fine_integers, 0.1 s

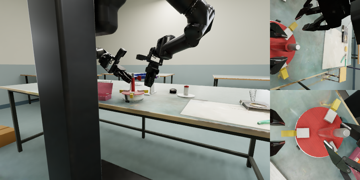R 332 -113 90, -21 19 -96, 62 79 2, 32. L 243 -33 122, 7 -81 -59, -100 -9 1, 40. Camera -479 -451 212, 87 47 -18, 47 -88 0
33180,-11293,8952,-9375,-27137,-1607,3177,24277,-3264,12155,17422,-15823,8800,3957

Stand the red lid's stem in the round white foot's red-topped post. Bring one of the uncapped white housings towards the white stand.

32314,-11034,9448,-10002,-26087,-3128,4408,24426,-759,14256,17405,-15805,8804,4030
